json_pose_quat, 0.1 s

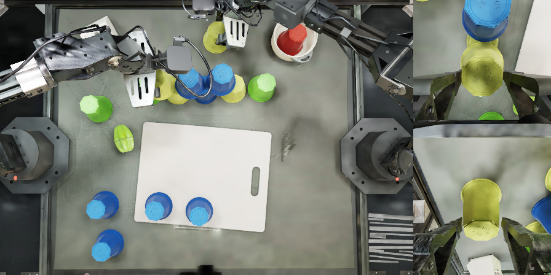R 321 -34 69, 0 41 -91, -100 1 0, 54. L 174 120 145, 1 -21 -98, -99 -12 1, 51. Camera 2 1 850, 5 -1 -100, 0 -100 1
{"right": {"position": [0.321, -0.034, 0.069], "rotation": [0.147, -0.689, 0.694, 0.147], "gripper": 0.054}, "left": {"position": [0.174, 0.120, 0.145], "rotation": [0.073, 0.744, -0.660, 0.074], "gripper": 0.051}}

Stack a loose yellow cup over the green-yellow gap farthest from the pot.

{"right": {"position": [0.322, -0.034, 0.065], "rotation": [0.147, -0.690, 0.694, 0.147]}, "left": {"position": [0.175, 0.123, 0.139], "rotation": [0.071, 0.746, -0.659, 0.070], "gripper": 0.036}}
